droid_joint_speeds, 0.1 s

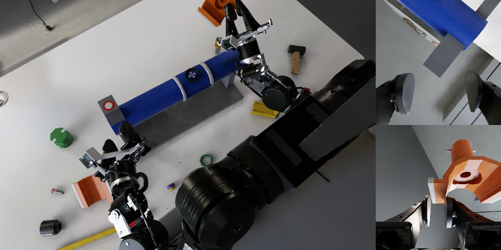R joints 2 15 -13 99 -50 -34 -11, 379 -212 320, 82 -12 56, 54 47 -69, 23. L joints 27 -36 -20 130 -76 12 32, 267 220 249, 91 -30 -28, 6 78 -62, 65. Camera -6 206 852, 30 -21 -93, -58 -82 0

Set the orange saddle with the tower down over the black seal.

[0.03, 0.22, 0.21, -0.06, -0.16, 0.20, 1.00, 0.87, -0.31, 0.61, 0.22, 0.03, 0.12, -0.01, 0.08, 0.24]
